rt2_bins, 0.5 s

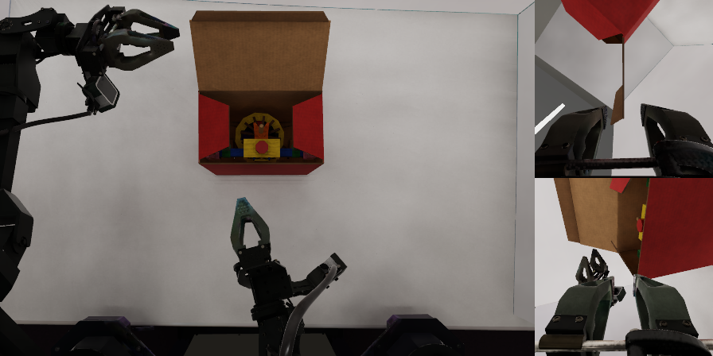R 286 21 289, 91 24 -33, -33 -4 -94, 19. L 536 130 299, 0 -100 -1, 76 1 -65, 41. Camera 298 -4 854, 7 -1 -100, -1 -100 1

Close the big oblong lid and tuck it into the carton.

0 128 128 128 128 128 128 176 129 112 127 128 127 128 98
